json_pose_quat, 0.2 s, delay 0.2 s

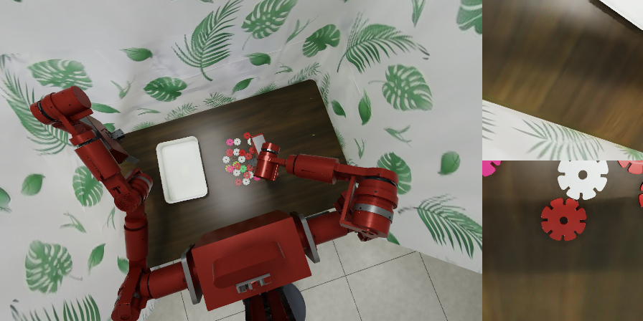R 284 -150 48, 0 -1 -100, 100 6 0, 94. L 454 316 181, -12 -4 -99, -89 -44 13, 94. Camera 201 -28 926, 13 -5 -99, -30 -95 1
{"right": {"position": [0.284, -0.150, 0.048], "rotation": [0.003, 0.686, 0.728, -0.006], "gripper": 0.094}, "left": {"position": [0.454, 0.316, 0.181], "rotation": [0.050, 0.848, -0.526, -0.039], "gripper": 0.094}}

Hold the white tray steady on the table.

{"left": {"position": [0.456, 0.316, 0.166], "rotation": [0.072, 0.891, -0.446, -0.048], "gripper": 0.093}}
